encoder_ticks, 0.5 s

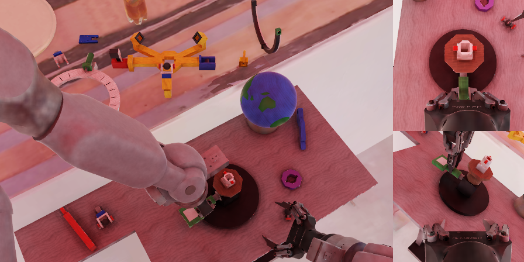R joints 21 33 -107 121 41 -13 12, 376 -91 -48, 43 55 -71, 90 -21 38, 78. L joints 138 68 -64 -111 -131 21 -23, 386 64 -53, 15 -15 -98, -71 -70 0, 20. Camera 99 29 882, 45 8 -89, 18 -98 0
2289,2419,825,3422,2514,1904,2189,78,3615,2821,1318,781,555,2290,1790,20

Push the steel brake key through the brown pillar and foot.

2289,2419,825,3422,2514,1904,2189,78,3616,2843,1314,805,540,2296,1800,0
